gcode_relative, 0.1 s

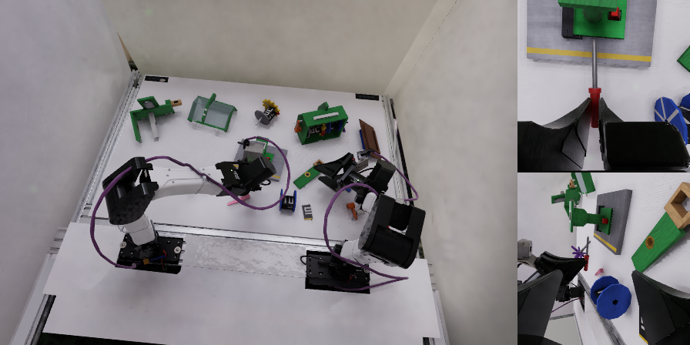R 293 -235 108, 63 74 -25, 5 -35 -93, 88. L 259 -5 78, 69 -12 -71, -11 -99 7, 11. Camera -161 -50 922, 47 3 -88, 10 -99 2

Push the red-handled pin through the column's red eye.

T2 G91 G1 X2.8 Y-3.3 Z-2.5 A0.5 B0.1 C-0.3 S0.0
